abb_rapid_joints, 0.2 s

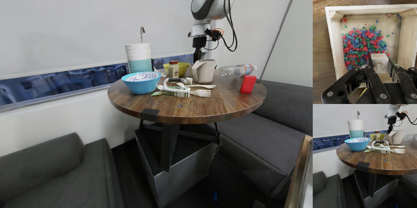R joints -11 13 1 -103 1 115 -36, 609 -102 43, -2 3 -100, -44 90 3, 30. Camera 184 489 168, 74 -47 -47, -57 -82 -7
MoveAbsJ [-10.8,13.0,1.0,-102.7,0.8,115.1,-35.5], vmax, fine, tool0;
g_MoveTo 30.4;

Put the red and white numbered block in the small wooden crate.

MoveAbsJ [-10.5,13.1,0.9,-104.0,-0.9,117.5,-36.2], vmax, fine, tool0;
g_MoveTo 0.0;
